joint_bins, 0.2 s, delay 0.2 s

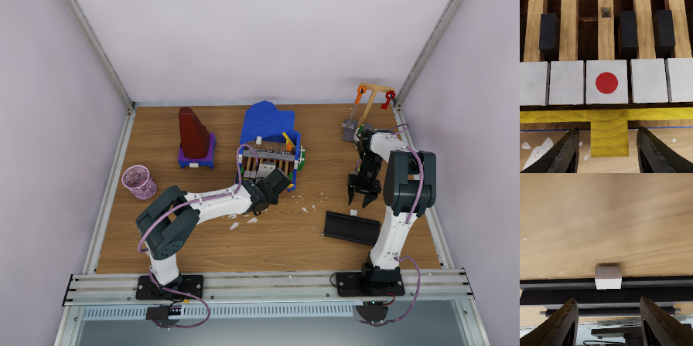R joints -3 117 79 -80 -5 10, 257 -304 45, -47 12 -88, -26 -97 0, 42. L joints -54 105 65 -22 -26 -38, 308 10 69, 61 -8 -79, -15 -99 -1, 39. Camera -146 26 968, 50 0 -87, -1 -100 -1

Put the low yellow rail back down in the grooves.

128 127 119 138 129 127 120 125 120 129 118 126 125 113
